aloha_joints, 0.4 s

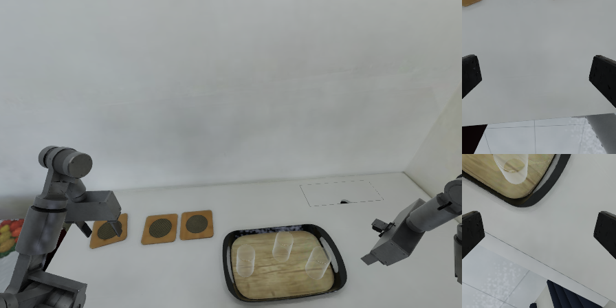R joints 134 -62 -92 -114 41 139 -19, 398 -425 282, 23 1 -97, 62 -77 14, 94. L joints -119 -88 104 -108 -14 134 -22, 483 416 242, 1 -3 -100, 0 -100 3, 94. Torso joints 344. Base. Head 0 37. Camera 56 -2 884, 80 -1 -60, -1 -100 0
[-2.079, -1.539, 1.820, -1.883, -0.241, 2.340, -0.377, 1.00, 2.340, -1.081, -1.605, -1.985, 0.724, 2.433, -0.330, 1.00, 0.344, 0.000, 0.000, 0.000, 0.000, 0.652]

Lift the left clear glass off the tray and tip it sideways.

[-2.079, -1.539, 1.820, -1.883, -0.241, 2.340, -0.378, 1.00, 2.340, -1.081, -1.605, -1.985, 0.724, 2.433, -0.330, 1.00, 0.344, 0.019, -0.007, 0.000, 0.000, 0.653]
